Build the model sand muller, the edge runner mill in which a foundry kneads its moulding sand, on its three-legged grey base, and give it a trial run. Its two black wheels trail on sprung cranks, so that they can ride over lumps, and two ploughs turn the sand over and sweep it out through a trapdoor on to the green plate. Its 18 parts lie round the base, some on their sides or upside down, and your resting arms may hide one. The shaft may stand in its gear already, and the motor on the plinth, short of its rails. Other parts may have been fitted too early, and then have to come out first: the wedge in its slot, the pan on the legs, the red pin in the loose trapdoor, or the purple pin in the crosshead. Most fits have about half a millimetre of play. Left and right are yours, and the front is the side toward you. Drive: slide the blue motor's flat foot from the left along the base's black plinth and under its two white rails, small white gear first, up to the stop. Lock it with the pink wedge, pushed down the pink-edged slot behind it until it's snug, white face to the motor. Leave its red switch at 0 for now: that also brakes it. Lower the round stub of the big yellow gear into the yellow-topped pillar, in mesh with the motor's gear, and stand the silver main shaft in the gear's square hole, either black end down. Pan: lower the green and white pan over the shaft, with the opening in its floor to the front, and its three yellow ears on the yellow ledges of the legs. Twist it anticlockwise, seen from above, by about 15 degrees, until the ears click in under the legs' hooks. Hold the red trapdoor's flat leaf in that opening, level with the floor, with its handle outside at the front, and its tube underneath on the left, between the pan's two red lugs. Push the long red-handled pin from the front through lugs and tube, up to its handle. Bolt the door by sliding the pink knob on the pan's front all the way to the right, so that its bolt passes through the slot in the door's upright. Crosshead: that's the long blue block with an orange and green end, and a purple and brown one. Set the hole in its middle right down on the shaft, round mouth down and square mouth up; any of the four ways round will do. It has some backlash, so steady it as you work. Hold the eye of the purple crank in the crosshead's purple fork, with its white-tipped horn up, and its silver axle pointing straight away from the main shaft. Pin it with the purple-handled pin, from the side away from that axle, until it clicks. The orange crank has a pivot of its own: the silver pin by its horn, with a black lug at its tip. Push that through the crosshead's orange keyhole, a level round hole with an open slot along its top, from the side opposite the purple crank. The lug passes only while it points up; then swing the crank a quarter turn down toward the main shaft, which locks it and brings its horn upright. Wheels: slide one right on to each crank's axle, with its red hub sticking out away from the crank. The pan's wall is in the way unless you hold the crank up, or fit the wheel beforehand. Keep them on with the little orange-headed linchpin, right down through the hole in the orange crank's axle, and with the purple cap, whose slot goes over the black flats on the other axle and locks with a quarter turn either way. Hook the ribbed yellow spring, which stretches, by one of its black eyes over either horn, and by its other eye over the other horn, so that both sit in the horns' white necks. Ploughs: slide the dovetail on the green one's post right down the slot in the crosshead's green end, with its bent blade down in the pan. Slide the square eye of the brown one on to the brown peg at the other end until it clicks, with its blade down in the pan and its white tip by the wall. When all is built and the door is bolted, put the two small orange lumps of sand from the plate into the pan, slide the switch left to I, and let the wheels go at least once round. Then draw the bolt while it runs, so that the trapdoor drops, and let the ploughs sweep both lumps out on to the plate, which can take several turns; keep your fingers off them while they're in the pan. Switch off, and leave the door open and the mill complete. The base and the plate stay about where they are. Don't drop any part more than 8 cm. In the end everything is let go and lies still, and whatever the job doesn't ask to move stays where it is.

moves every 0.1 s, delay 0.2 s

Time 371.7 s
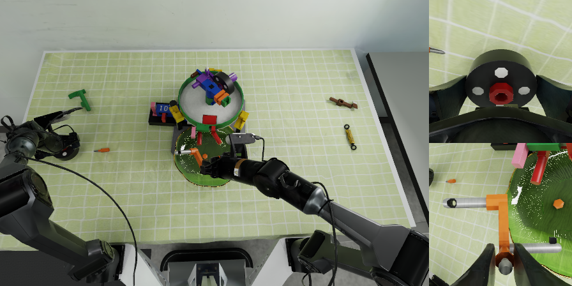C566 R501668308440571537580553528015 L379706334490597523407499464084

R515507494496507503490
R513506495497506502490
R511505496498505502490
R510505497498504502490
